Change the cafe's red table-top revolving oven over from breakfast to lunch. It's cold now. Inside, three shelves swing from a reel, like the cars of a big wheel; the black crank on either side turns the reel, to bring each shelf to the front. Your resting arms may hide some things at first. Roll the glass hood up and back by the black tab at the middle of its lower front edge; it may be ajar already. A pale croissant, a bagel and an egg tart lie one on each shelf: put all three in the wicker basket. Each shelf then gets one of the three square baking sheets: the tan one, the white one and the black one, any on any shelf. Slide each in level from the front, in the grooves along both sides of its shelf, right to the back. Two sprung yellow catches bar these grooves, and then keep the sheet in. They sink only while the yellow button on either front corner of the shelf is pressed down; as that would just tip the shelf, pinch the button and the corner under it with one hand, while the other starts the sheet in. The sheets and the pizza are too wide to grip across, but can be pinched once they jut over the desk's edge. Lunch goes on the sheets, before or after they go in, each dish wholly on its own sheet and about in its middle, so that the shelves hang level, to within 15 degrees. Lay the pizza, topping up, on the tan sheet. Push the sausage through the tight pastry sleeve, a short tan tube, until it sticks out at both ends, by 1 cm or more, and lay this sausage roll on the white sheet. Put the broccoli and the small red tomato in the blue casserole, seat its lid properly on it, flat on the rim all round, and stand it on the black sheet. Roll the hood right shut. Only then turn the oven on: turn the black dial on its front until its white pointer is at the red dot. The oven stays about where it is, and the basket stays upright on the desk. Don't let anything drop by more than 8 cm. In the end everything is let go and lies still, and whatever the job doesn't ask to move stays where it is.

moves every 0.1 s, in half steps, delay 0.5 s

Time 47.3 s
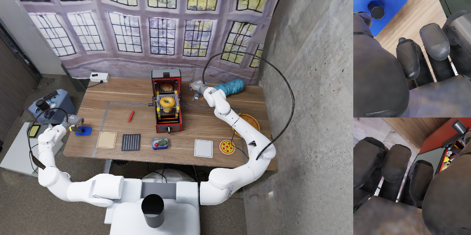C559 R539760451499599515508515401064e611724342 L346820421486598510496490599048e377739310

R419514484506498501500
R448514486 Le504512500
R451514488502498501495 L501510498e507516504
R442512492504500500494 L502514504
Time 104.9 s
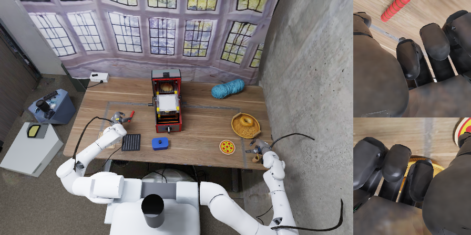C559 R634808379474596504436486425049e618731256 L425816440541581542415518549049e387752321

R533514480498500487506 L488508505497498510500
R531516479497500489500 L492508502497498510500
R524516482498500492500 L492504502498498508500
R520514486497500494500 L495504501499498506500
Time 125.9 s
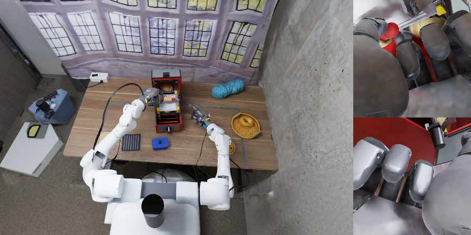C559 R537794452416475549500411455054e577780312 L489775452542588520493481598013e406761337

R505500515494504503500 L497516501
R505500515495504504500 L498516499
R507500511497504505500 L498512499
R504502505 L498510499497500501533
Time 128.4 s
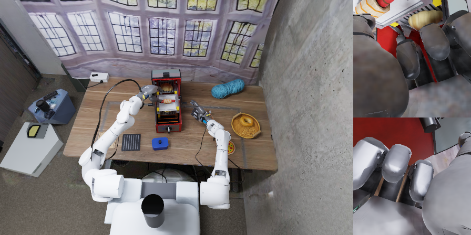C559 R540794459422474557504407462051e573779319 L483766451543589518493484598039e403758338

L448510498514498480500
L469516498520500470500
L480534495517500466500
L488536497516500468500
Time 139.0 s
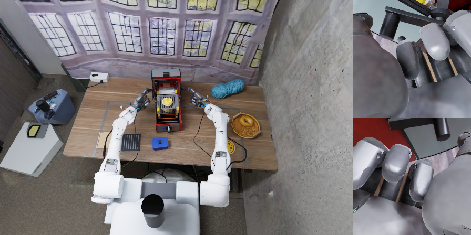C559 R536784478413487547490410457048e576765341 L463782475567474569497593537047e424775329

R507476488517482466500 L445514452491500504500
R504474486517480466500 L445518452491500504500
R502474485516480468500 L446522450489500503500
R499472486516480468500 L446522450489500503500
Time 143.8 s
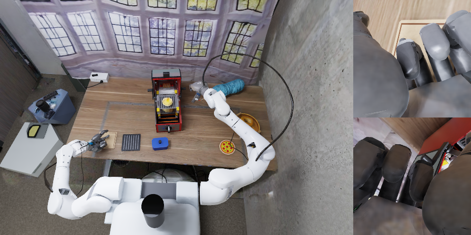C559 R540762450499599514509514401066e612725340 L396821408570517569488598488053e385756287

L503516499
L503516499
L503516499
L503516499
L502520497
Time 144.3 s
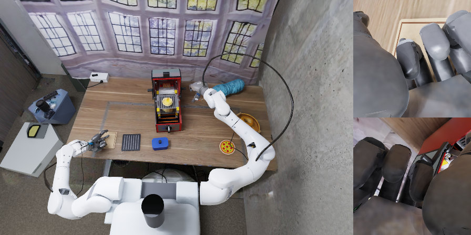C559 R540762450499599514509514401066e612725340 L396822409570517569487598488053e385756287

L500500500500500500500
L500500500
hold
hold
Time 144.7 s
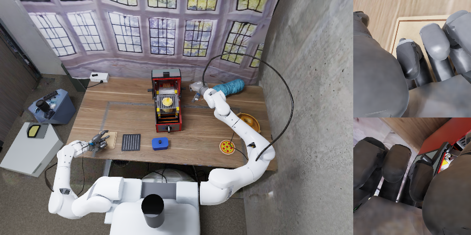C559 R540762450499599514509514401066e612725340 L396823409571517569487599489053e385757287

L501510498
L501516498
L501514487
L501514475
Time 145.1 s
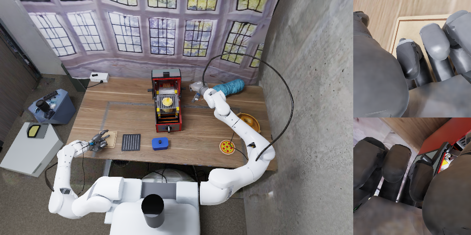C559 R540762450499599514509514401066e612725340 L396823410570516569487599490053e385757288

L501514454
L501514443
L500514433
L499514430
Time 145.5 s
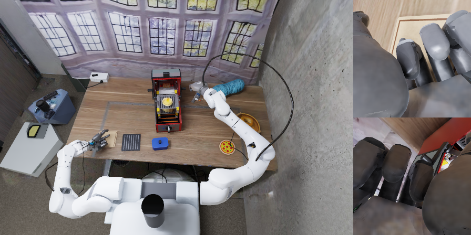C559 R540762450499599514509514401066e612725340 L396823410571516569488599490053e385757287

L500514428
L500514428
L498514451
L498514455
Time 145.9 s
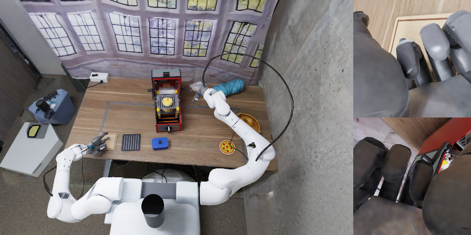C559 R540762450499599514509514401066e612725340 L396823402571515569488599491053e386756280

L499514453
L500514456
L500514461
L500514463
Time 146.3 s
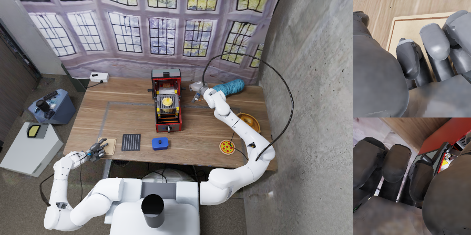C559 R540762450499599514509514401066e612725340 L396823392571515569488599491053e387754270

L500514468
L499514469
L501514475
L501514475
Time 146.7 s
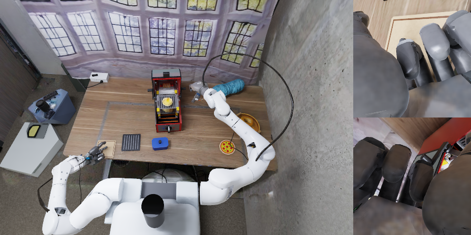C559 R540762450499599514509514401066e612725340 L396823386571515569488599491053e388753265

L499514474
L500514472
L500514479
L500514484
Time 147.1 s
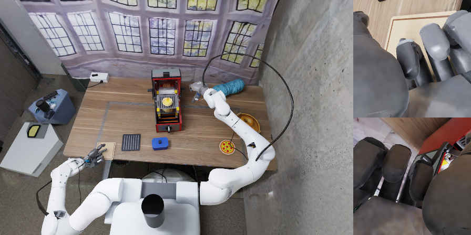C559 R540762450499599514509514401066e612725340 L396823383571515569488599491053e389752262

L501514487
L501514487
L501514487
L501514487
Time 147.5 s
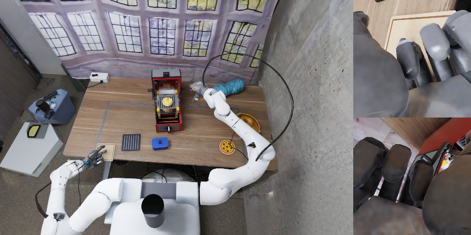C559 R540762450499599514509514401066e612725340 L396823381571515569488599491053e389751260

L500514488
L500514488
R469504501498500499508 L500514488
R441508503494500499508 L500514488
R420510502493498500500 L500514488
R423508506493498500509 L500514488
R425508505494500499508 L500514488
R425508505494500499500 L500514488
R424510504493500500509 L500514484
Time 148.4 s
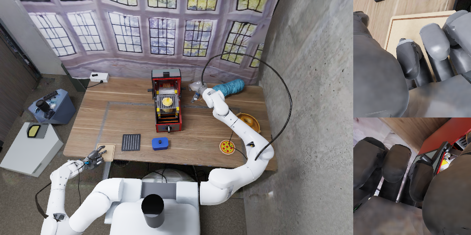C559 R534762450499599512509512401073e609726344 L396823381571515569488599491053e389751260

R425510505493500500509 L499514481
R425510505494500499500 L500514479
R433526505494500499505 L500514477
R441540503494500499505 L500514477
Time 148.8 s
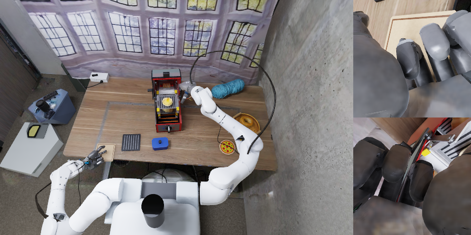C559 R519764450500600507509507401080e599728353 L396823381571515569488599491053e390751260

R460540502 L500514479
R478542501 L500514479
R495544501 L500514479
R503548499 L500514479
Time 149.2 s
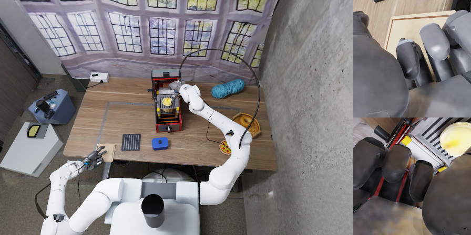C559 R505766451500600503509503400090e589729360 L396823379571515569488599491053e390751259

R501540498 L500514479
R500524500 L500514484
R500520500 L500514484
R500520500 L500514484
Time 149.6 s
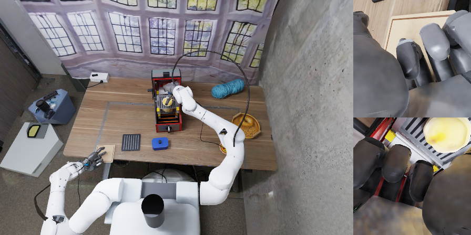C559 R499774452500600501509501400092e583731362 L396823378571515569488599491053e390750258

R499522497 L499514481
R499524497 L499514481
R500522500 L500514484
R500522500 L500514484
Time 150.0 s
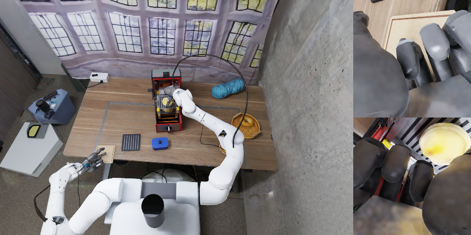C559 R500778452500600501509501400092e583734361 L396823377571515569488599491053e390750257

R498516499 L500514484
R498510499498500499460 L499514486
R498506499500500500460 L499514486
R500504500500500500460 L499514486
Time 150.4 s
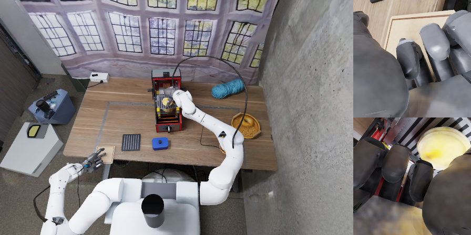C559 R500782451500600501509501400092e583735360 L396823376571515569488599491053e391750256

R500504500500500500460 L501514487
R500504500500500500460 L501514487
R500504500500500500460 L500514488
R500502500500500500460 L500514488
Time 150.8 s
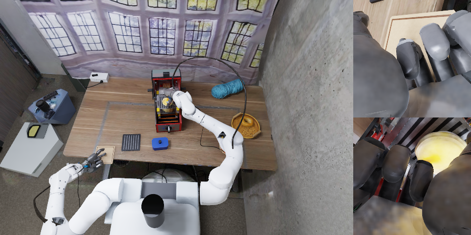C559 R500783451500600500509500400055e583736360 L396823376571515569488599491053e391750256

L501514487
L501514487
L500514488
L500514488
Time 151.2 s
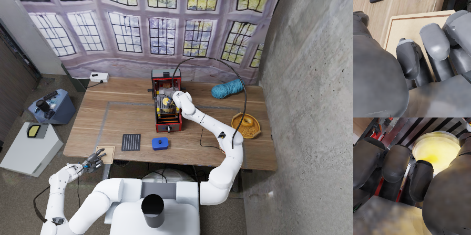C559 R499783451500600501509501400055e583736360 L396823376571515569488599491053e391749256

L500514488
L501514487
L501514487
L500514488
L500490488
L500468488
L500472493
L497488498
L500502496
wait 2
R502472501
R502442501
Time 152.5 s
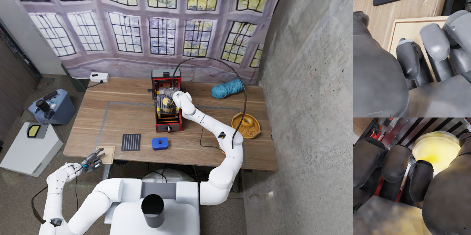C559 R499783451500600501509501400055e583736360 L396819374571517569487599489053e390748255

R498416503
R496430507
R519444507503502502490
R545450503500506500490
R553442508503508499490
R558456508503508502490
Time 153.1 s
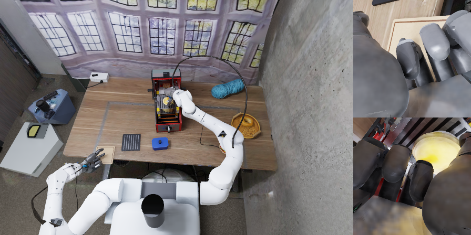C559 R500777451501600499509499400055e583733361 L396819374570517569487599489053e390748254

R566474506503508502490
R576488505502510501490
R547492502
R546494501500506500490e530484485
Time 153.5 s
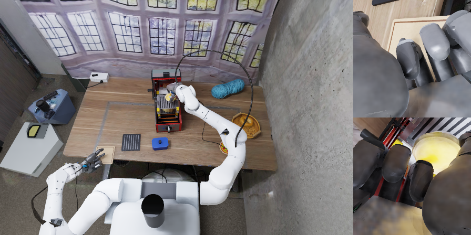C559 R507768451501600499506499400055e587729360 L396819374570517569487599489053e390748254

R556494500500506500490e535484479
R574492504503510499490
R547490502503506499490
R544498495502506501490
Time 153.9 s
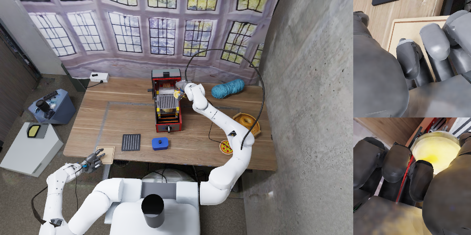C559 R520765453500600500499500400055e594728357 L396819374570517569487599489053e390748254

R555504493502508501490
R575508495500510500490
R546502496500506500490
R543506493502506501490
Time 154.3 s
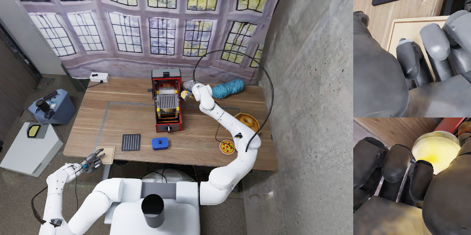C559 R532766453501600500494500400055e601726352 L396819374570517569487599489053e390748254

R551512488502508501490
R571520485500510500490
R544510491502506501490
R543510490503506499490
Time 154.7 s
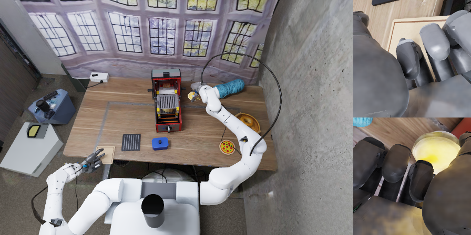C559 R543768451501600499489499401055e606727347 L396819374570517569487599489053e390748254

R549516487502506501490
R567522483500510500490
R545512489500506500490
R541512489502506501490
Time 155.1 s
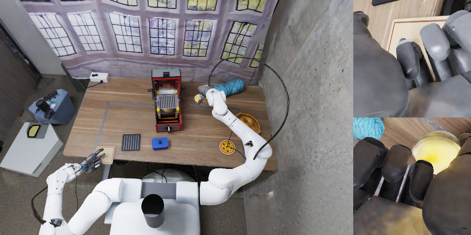C559 R554772449500600499483499401055e611727341 L396819374570517569487599489053e390748254

R551514488503508499490
R567522483501510498490
R543512490
R543512490500506500490
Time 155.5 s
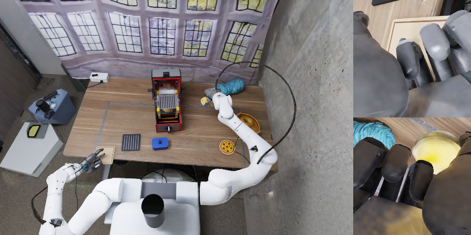C559 R564776447500600499478499402055e616727334 L396819374570517569487599489053e390748254

R553516489502508501490
R569522484500510500490
R545514489500506500490
R544512491500506500490e507506476
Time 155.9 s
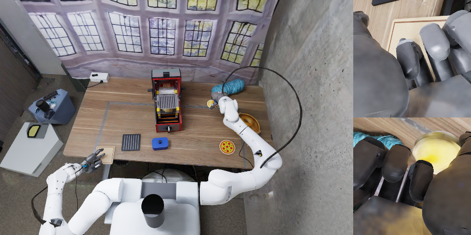C559 R575780444501600500473500404055e619725328 L396819374570517569487599489053e390748254

R553516489502508501490e507506472
R571522485501512498490
R547514490501506498490
R543512490500506500490
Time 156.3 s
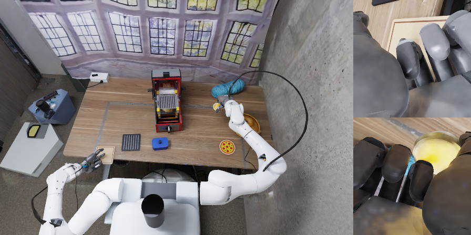C559 R585784441500600500468500405055e621724322 L396819374570517569487599489053e390748254

R554516490502508501490
R571522485500510500490
R545514489500506500490
R544512491501506498490e503506483
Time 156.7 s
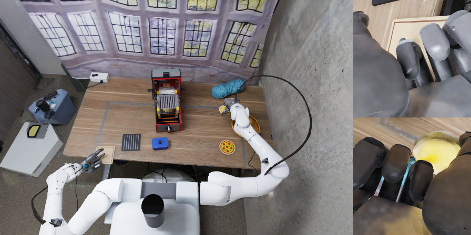C559 R596788439501600500463500407055e623724318 L396819374570517569487599489053e390748254

R554516490501508498490e502506480
R569522484500510500490
R544514491500506500490
R546512492500508500490 L496500486501504498500
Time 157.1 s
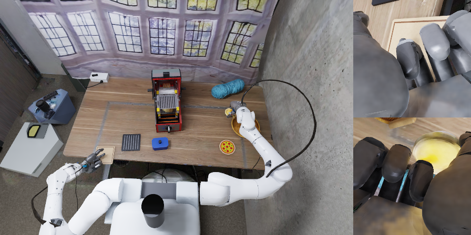C559 R606792436500600499458500409055e624722314 L396819374570517569487599489053e391748254

R553516492502508501490 L494500471501508498500
R571522485501510498490 L490500462499508497500
R546514488501506498490e501510487 L491500476
R544516488500506500490e498514487 L491500476498504499500
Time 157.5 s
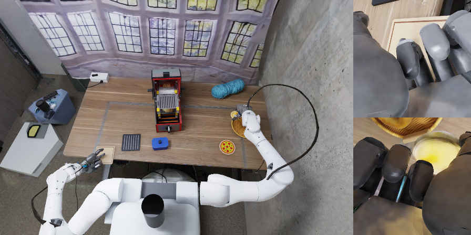C559 R617797434501600499453499412055e625722311 L396819374570517569487599489053e390747254

R552518491502508501490 L492498470499508497500
R568522486500510500490 L489500463499510497500
R544512491500506500490 L491500476
R543518493500506500490 L492508482498504499500
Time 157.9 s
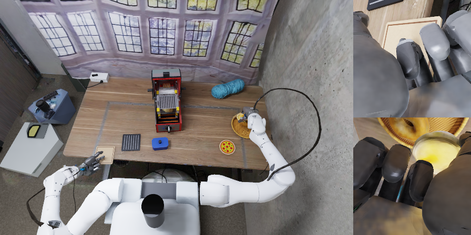C559 R628800431501600499448500414055e625721309 L395820368574515565489599490053e390745252

R549528491502508501490e494532494 L494514483499508497500
R561538487500510500490e492540493 L493520480499510497500
R536524490502506501490 L495512485499506497500
R523528497 L495516481499508497496
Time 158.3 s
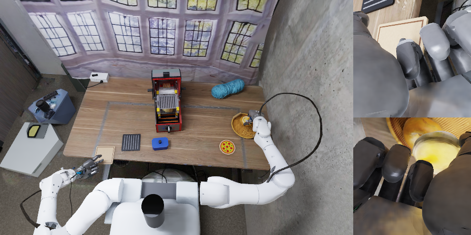C559 R638805429500600499444500417055e625724307 L394820362578514561490599490053e388742251

R518542501503502499490 L494524471499514497500
R513534498e489542503 L494520478499508497500
R501532503e487544502 L497528494498506496493
R499528509 L499534502499510497493
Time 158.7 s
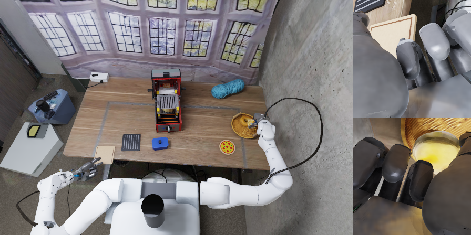C559 R648811426500600499440500420055e624729307 L394822359582513556491599490053e387739252

R500534504 L499534506499510497500
R499518506 L500520504
R498510508 L500516504501502498493
R499510509 L499516506501504498493
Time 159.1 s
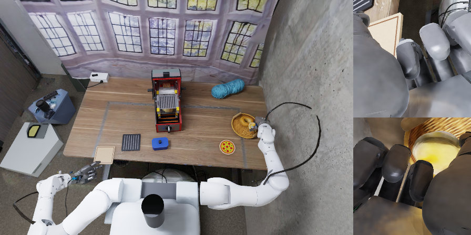C559 R650819426501600500439500421055e622735307 L393827354586511550493599490048e385738255

R498514508e488526505 L499516506
R498512508e489524503 L499512506500504500500
R498508508 L500512504
R500508504 L499512506501504498500
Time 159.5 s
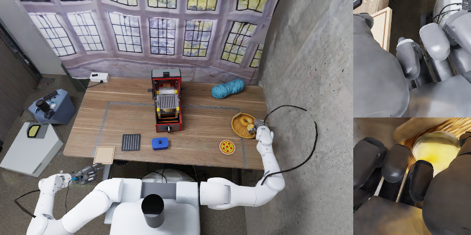C559 R651825426501600500439500421055e621740308 L393832355588510546494599490040e383740260

R496508507 L499512506
R496506507 L497510505
R496500507502500501523 L498504503
R496496507502500501523 L498500503
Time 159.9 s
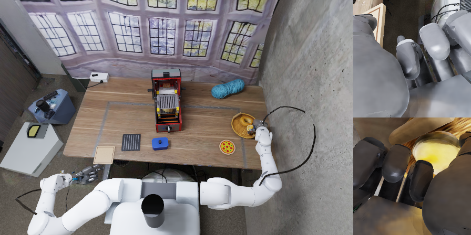C559 R651828426501600500439500421055e619743308 L393835355589510544494599490037e382741262

R496494507502500501516 L497498505
R498494508 L497498505
R499494506 L500498504
R498494503
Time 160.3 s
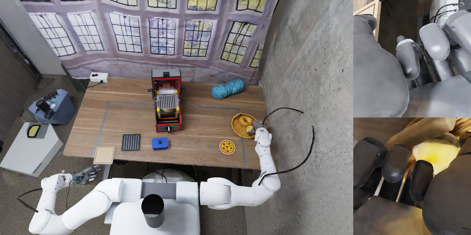C559 R651831426501600500439500421055e618744309 L393837355590509543495599490037e382742264

R498496503
hold
hold
hold
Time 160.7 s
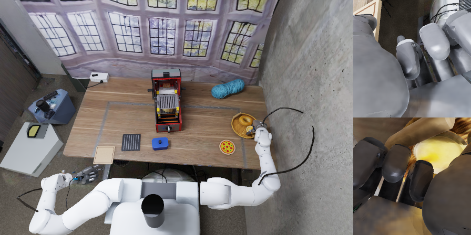C559 R651830426500600500439500421070e618744309 L393837355590509543495599490037e382742265

hold
L500498512
L499500522
L498500524
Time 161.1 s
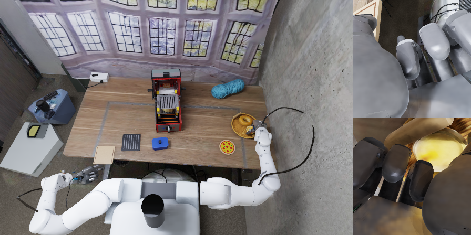C559 R650830426500600500439500421070e618744309 L393837355590509543495599490037e382742265

L499502513
L499502509
L499502509
L499502513
L498502515
L498502515
